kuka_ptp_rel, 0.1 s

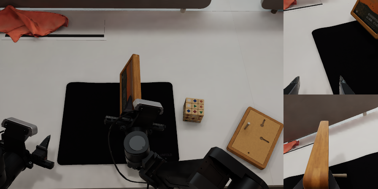R joints 48 114 48 60 46 26, 407 -31 120, 99 5 -9, 1 -93 -38, 21. L joints -12 48 24 -3 6 5, 297 221 134, 83 -30 -48, -34 -94 0, 51. Camera 3 -23 857, 50 -4 -87, -2 -100 3

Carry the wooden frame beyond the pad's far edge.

R: PTP_REL {A1 -4.31, A2 -1.23, A3 -0.80, A4 -0.23, A5 -8.38, A6 -0.58}
R: GRIP(0.0)
L: GRIP(50.3)
